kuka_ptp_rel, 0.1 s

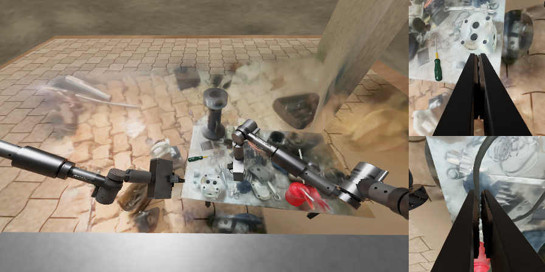R joints 140 -98 -117 -59 27 96 -38, 507 -170 158, 1 -17 -99, 99 -15 4, 2. L joints 41 61 1 -108 -1 31 -34, 434 112 232, 32 -56 -77, -93 -2 -37, 0. Torso joints 15. Base. Camera 85 2 920, 67 1 -74, 1 -100 0

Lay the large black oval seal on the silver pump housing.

R: PTP_REL {A1 0.58, A2 -0.62, A3 -0.21, A4 0.35, A5 0.06, A6 -0.16, A7 -0.26}
R: GRIP(0.1)
